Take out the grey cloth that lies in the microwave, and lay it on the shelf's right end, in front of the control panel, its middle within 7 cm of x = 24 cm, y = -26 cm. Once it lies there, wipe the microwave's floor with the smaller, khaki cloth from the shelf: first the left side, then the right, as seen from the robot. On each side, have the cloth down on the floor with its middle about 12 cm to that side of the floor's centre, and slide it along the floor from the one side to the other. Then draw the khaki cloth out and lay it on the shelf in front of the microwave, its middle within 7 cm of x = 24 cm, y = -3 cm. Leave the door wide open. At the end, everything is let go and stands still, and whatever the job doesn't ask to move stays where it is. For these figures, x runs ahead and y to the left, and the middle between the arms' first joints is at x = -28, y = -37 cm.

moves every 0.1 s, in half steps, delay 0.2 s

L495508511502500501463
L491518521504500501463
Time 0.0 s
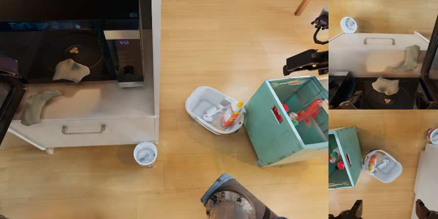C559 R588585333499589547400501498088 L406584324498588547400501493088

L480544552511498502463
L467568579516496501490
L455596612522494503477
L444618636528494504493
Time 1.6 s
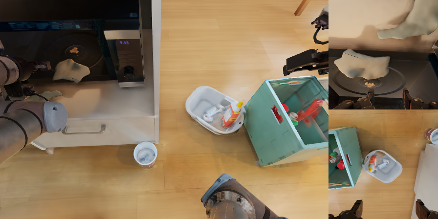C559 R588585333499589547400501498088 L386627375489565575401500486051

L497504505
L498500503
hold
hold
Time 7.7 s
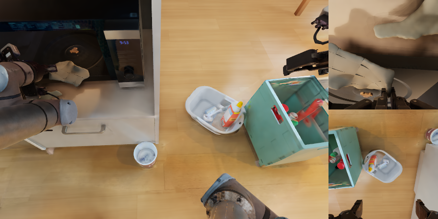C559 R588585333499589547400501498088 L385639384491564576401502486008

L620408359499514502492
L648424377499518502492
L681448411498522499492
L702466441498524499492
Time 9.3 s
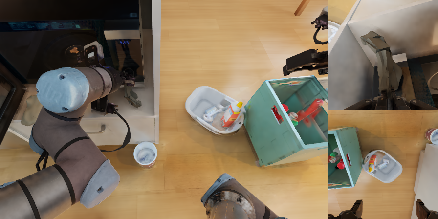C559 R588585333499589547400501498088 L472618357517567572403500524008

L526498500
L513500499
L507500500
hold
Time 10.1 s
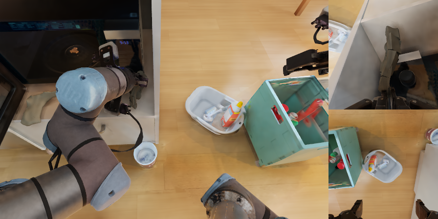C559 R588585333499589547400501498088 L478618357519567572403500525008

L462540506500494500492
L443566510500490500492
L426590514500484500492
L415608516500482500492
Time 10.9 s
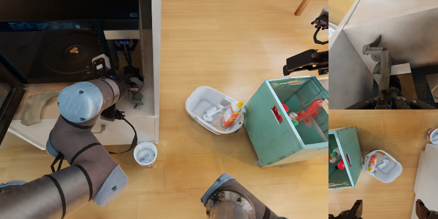C559 R588585333499589547400501498088 L467633360512566574401500517008

L418624523498478499493
L421620522498478499493
L436598517500482500493
L448580514500486500493
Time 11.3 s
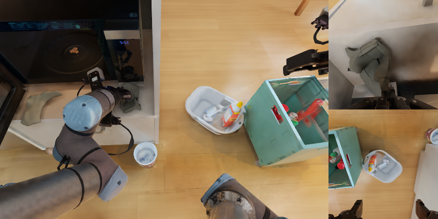C559 R588585333499589547400501498088 L457648363506567574400500508008

L464552507500490500530
L476532503500494500530
L484518502500496500530
L490510501499498502530
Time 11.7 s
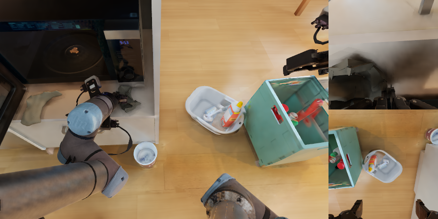C559 R588585333499589547400501498088 L452657364502566575400500502008

L493506500499500502518
L494504498
L496502499
L497502498
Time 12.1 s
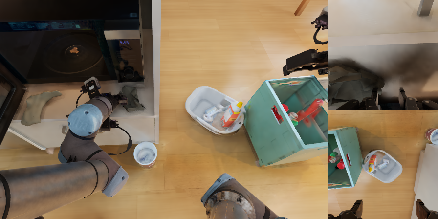C559 R588585333499589547400501498088 L451658365501566575400500501038

hold
hold
hold
L496488495500500500511
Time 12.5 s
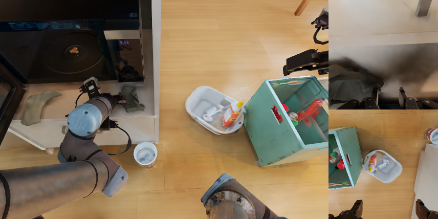C559 R588585333499589547400501498088 L450658364501567574400500502038

L493474493500500500511
L472442481501498498511
L451412472501498498511
L409408457503494499500
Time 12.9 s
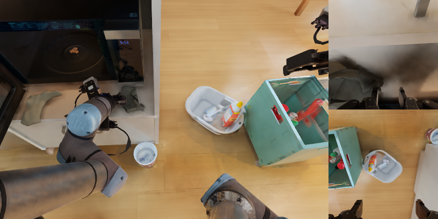C559 R588585333499589547400501498088 L450657364501567574400499502042

L372412444504490498500
L334434431506484499500
L309452422506482499500
L293466418507478500500
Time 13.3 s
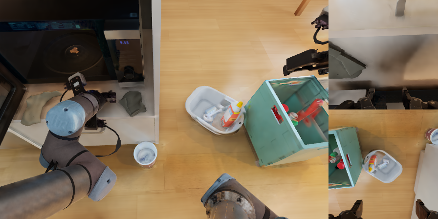C559 R588585333499589547400501498088 L438646359499566575400500499049

L285476415507478500500
L282480413507476500500
L279480414507476500500
L293482418507478500500
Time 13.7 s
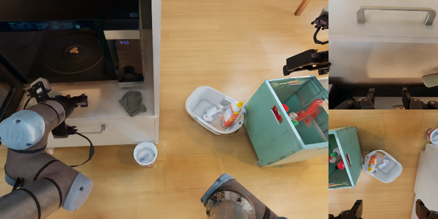C559 R588585333499589547400501498088 L413643349492565576401500490049

L308482424507480500500
L347484437507484500500
L383488452506488502500
L424492469504492501500
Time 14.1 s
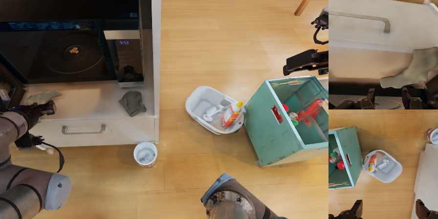C559 R588585333499589547400501498088 L388641339485563576402500480049

L456494483
L477494492
L489494498
L496494499
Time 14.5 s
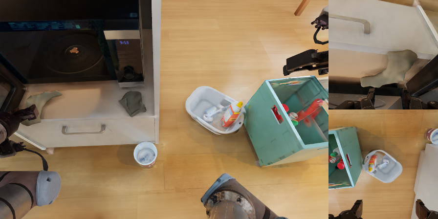C559 R588585333499589547400501498088 L379641336482562576403500477049

L499494502
L501496503
L501496503
hold
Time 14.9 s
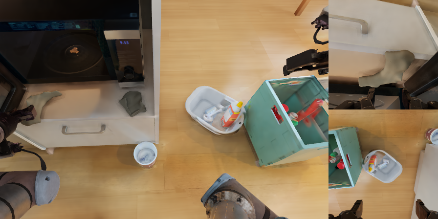C559 R588585333499589547400501498088 L378640335482562577403500477049

hold
hold
hold
hold
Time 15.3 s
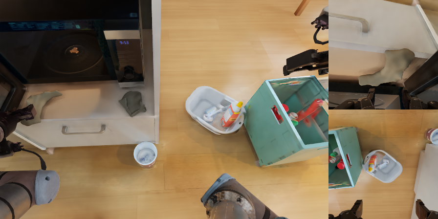C559 R588585333499589547400501498088 L378640336482561577403500477049

L499510504498500503500
L498518511498500506500
L494538527496500514500
L489558543494500520500
L485574555493500524500
L483584563494500527500
L484586557496500524500
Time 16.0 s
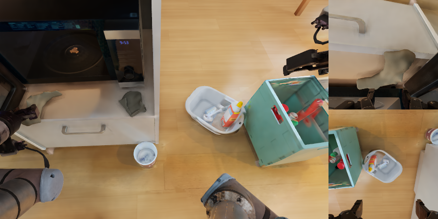C559 R588585333499589547400501498087 L377645339478562576403494477049

L488586547497500519500
L492574533498500513500
L495562523497500508500
L497542512
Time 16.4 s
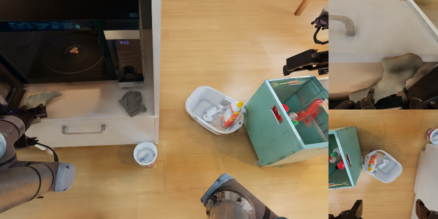C559 R588585333499589547400501498087 L376655346473561575404485477049

L498526506
L498514503
L499506502
hold
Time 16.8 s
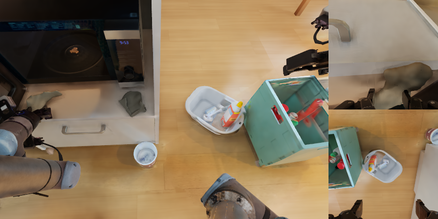C559 R588585333499589547400501498087 L375660348472561574404483477049

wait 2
L498502499
L499504497
L499504497
L499506497
L499506497
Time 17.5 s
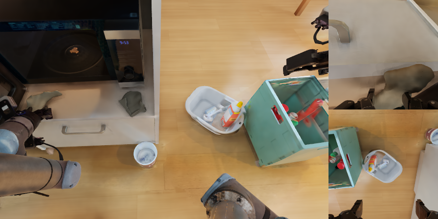C559 R588585333499589547400501498087 L375660348472561574404483477049

L501506498
L500500500
hold
hold
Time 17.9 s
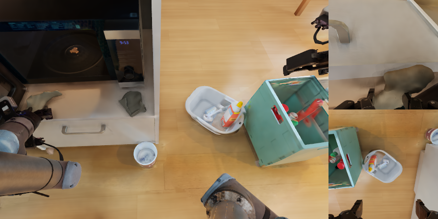C559 R588585333499589547400501498087 L375660348471560574404483477049

L500496500
L500496500
L500496500500500500460
L500496500500500500460
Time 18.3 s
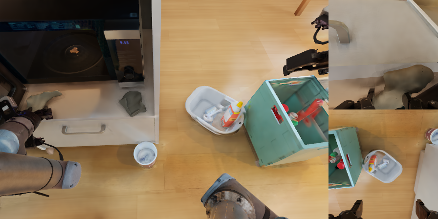C559 R588585333499589547400501498087 L375660348471561574404483477049

L500498500502500501460
hold
L500500500500500500466
L501504498500500500481
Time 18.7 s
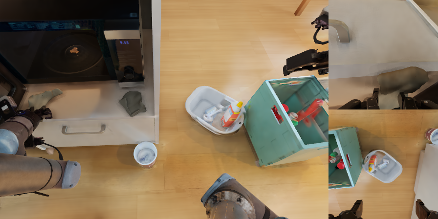C559 R588585333499589547400501498087 L375659348471560575404483477020

L501504498498500499491
L501504498498500499491
L501504498500500500492
hold
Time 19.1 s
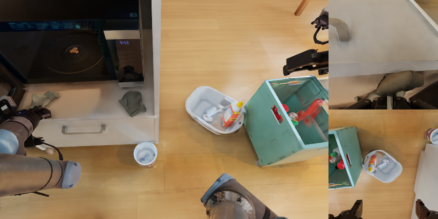C559 R588585333499589547400501498087 L375659348471560575404483477009

hold
hold
hold
hold
